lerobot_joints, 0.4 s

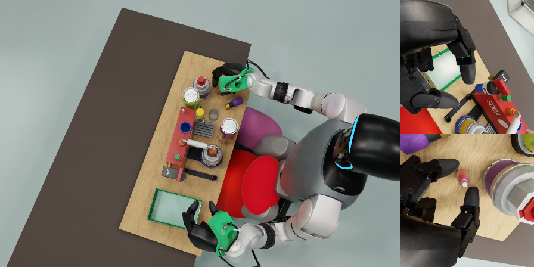R joints -18 -21 8 20 -22 40 -1, 356 -208 43, 22 45 -87, 90 -43 0, 33, tips 3 66 133, 0 108 127, -42 41 60. L joints -4 15 31 -35 37 50 -62, 264 204 213, 27 -82 -50, -95 -31 1, 27, tips 4 -68 129, 1 -103 125, -42 -41 59. Camera 259 236 1110, 9 -24 -97, -93 -36 0
{"right_j1.pos": -17.9, "right_j2.pos": -21.2, "right_j3.pos": 8.3, "right_j4.pos": 20.0, "right_j5.pos": -21.9, "right_j6.pos": 39.8, "right_j7.pos": -0.9, "right_grip.pos": 35, "right_thumb_x.pos": 3.5, "right_thumb_y.pos": 66.5, "right_thumb_z.pos": 132.5, "right_index_x.pos": 0.2, "right_index_y.pos": 108.5, "right_index_z.pos": 126.7, "right_middle_x.pos": -42.2, "right_middle_y.pos": 41.3, "right_middle_z.pos": 59.7, "left_j1.pos": -3.8, "left_j2.pos": 14.9, "left_j3.pos": 30.8, "left_j4.pos": -35.4, "left_j5.pos": 37.1, "left_j6.pos": 50.4, "left_j7.pos": -62.0, "left_grip.pos": 29, "left_thumb_x.pos": 4.3, "left_thumb_y.pos": -68.3, "left_thumb_z.pos": 129.3, "left_index_x.pos": 0.7, "left_index_y.pos": -102.9, "left_index_z.pos": 125.2, "left_middle_x.pos": -42.4, "left_middle_y.pos": -40.7, "left_middle_z.pos": 59.1}

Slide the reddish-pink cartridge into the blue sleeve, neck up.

{"right_j1.pos": -17.9, "right_j2.pos": -21.2, "right_j3.pos": 8.4, "right_j4.pos": 20.0, "right_j5.pos": -21.9, "right_j6.pos": 39.5, "right_j7.pos": -0.5, "right_grip.pos": 0, "right_thumb_x.pos": 5.5, "right_thumb_y.pos": 75.8, "right_thumb_z.pos": 129.7, "right_index_x.pos": 2.6, "right_index_y.pos": 101.0, "right_index_z.pos": 124.4, "right_middle_x.pos": -42.2, "right_middle_y.pos": 41.3, "right_middle_z.pos": 59.7, "left_j1.pos": -12.0, "left_j2.pos": 16.0, "left_j3.pos": 27.6, "left_j4.pos": -11.5, "left_j5.pos": 32.8, "left_j6.pos": 31.4, "left_j7.pos": -49.9, "left_grip.pos": 45, "left_thumb_x.pos": 3.4, "left_thumb_y.pos": -64.5, "left_thumb_z.pos": 130.3, "left_index_x.pos": -0.3, "left_index_y.pos": -106.6, "left_index_z.pos": 126.2, "left_middle_x.pos": -42.4, "left_middle_y.pos": -40.7, "left_middle_z.pos": 59.1}
